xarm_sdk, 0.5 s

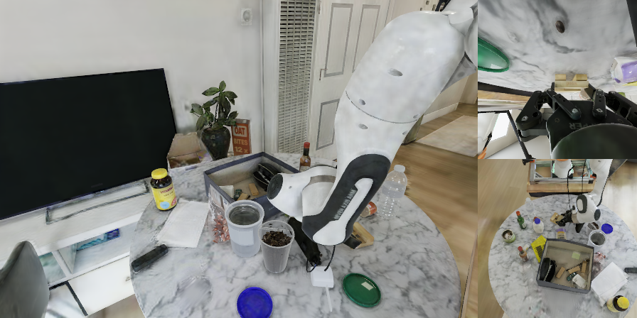R 414 -32 27, -38 -64 -67, 86 -51 -1, 75. Camera 247 571 577, 66 -60 -45, -69 -72 -5
arm.set_servo_cartesian([414.1, -32.0, 27.2, -179.4, 48.1, 60.0])
arm.set_gripper_position(721)

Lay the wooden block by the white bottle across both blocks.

arm.set_servo_cartesian([413.7, -32.1, 27.4, -179.4, 48.1, 60.1])
arm.set_gripper_position(850)
